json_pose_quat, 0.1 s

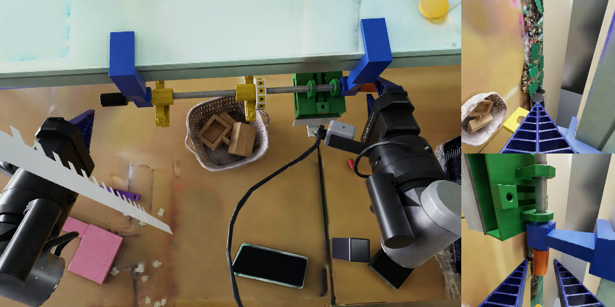R 520 -258 339, 87 5 -48, 48 2 88, 39. L 466 251 354, 87 -4 -49, 49 3 87, 0. Camera 253 2 924, 24 0 -97, 0 -100 0
{"right": {"position": [0.520, -0.258, 0.339], "rotation": [0.347, 0.594, 0.623, 0.372], "gripper": 0.039}, "left": {"position": [0.466, 0.251, 0.354], "rotation": [0.375, 0.608, 0.613, 0.337], "gripper": 0.000}}

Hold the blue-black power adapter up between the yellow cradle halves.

{"right": {"position": [0.505, -0.265, 0.348], "rotation": [0.352, 0.597, 0.620, 0.367], "gripper": 0.040}, "left": {"position": [0.466, 0.255, 0.353], "rotation": [0.372, 0.607, 0.614, 0.340]}}
